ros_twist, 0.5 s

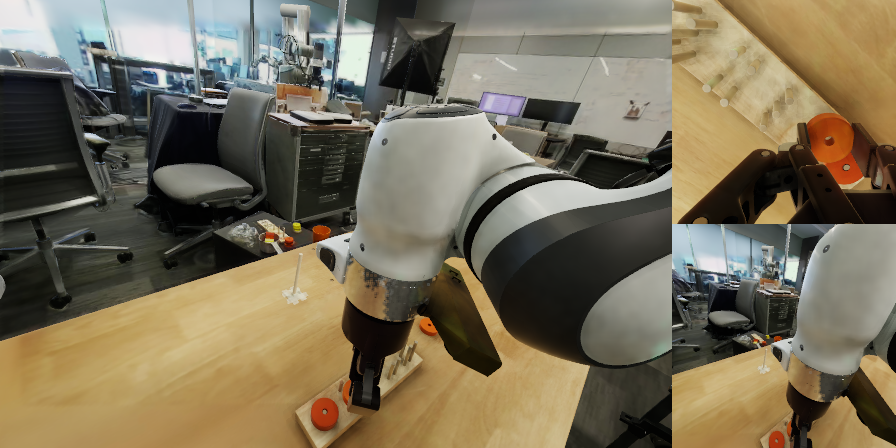R 511 365 48, 0 0 -100, -68 73 0, 35. Camera 380 560 399, 67 -60 -45, -61 -78 12

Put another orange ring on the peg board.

twist: {linear: {x: -0.003, y: -0.001, z: -0.006}, angular: {x: 0.00, y: 0.00, z: 0.00}}
gripper: {position: 0.000}
